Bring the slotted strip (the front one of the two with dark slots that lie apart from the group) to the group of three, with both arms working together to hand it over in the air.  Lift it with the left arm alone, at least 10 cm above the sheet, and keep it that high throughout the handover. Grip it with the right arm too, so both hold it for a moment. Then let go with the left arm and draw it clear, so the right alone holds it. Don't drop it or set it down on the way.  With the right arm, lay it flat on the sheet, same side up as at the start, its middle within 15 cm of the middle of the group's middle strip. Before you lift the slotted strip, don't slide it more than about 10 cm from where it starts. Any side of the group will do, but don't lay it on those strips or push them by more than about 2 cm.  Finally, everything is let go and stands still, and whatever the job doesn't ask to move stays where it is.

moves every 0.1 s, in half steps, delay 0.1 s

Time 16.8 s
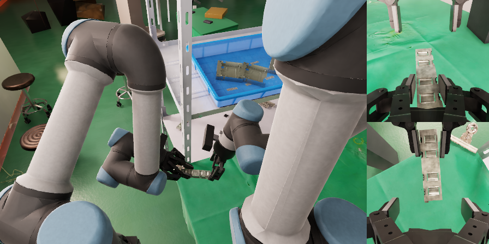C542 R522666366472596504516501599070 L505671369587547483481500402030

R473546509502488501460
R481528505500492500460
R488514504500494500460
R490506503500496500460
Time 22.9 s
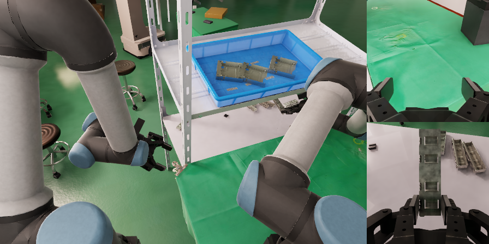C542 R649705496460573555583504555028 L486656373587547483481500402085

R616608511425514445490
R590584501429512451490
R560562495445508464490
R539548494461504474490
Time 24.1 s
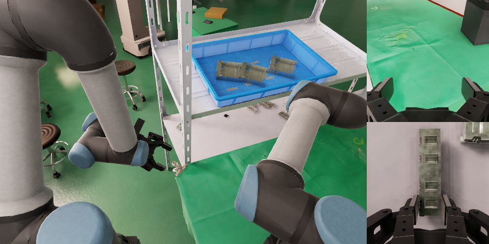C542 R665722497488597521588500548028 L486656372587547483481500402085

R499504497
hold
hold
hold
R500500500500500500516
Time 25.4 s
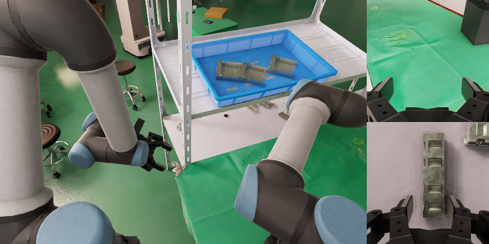C542 R663722498484595525587501549044 L486656372587547483481500402085

R507446531581494545515
R520398504579498544540
R532354474573502539540
R546346438554506527533
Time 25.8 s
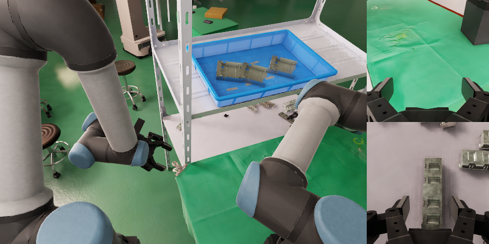C542 R662715501468579552586501551059 L486656372587547483481500402085

R556348412536508518526
R552378415522506509517
R547408424513506505500
R536438445508504501500
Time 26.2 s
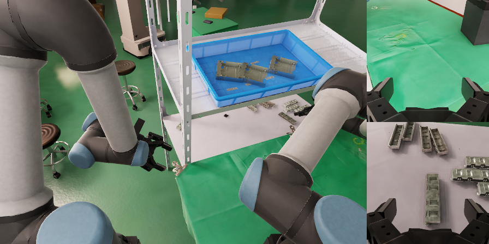C542 R667700492463568563587501549085 L486656372587547483481500402085

R528458466
R522472481
R520480488
R517484494
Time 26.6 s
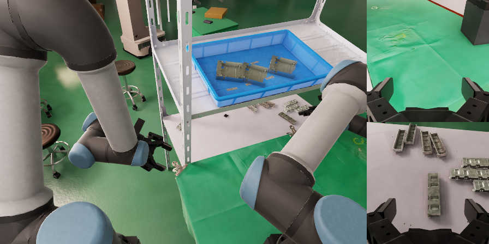C542 R668696488463567564587501549085 L486656372587547483481500402085

R517486496
R517488496
R513492499
R509496499
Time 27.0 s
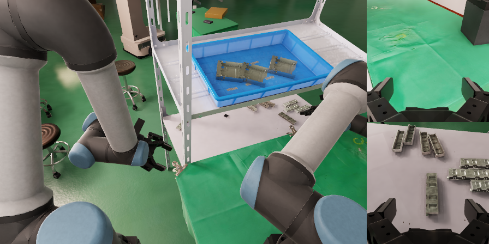C542 R670695487464567565588500548085 L486656372587547483481500402085

hold
hold
hold
hold
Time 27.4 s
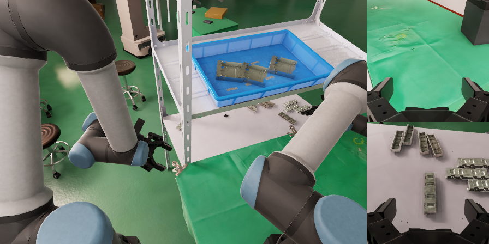C542 R671694487464567565588500548085 L486656372587547483481500402085

hold
R496502500
R496502500
R496502500
R496502500
R496502500
R496502500
R496502500
R496502500
R496502500
R496502500
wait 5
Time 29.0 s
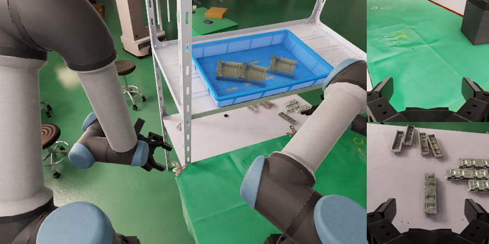C542 R670694487464567565588500548085 L486656372587547483481500402085

done
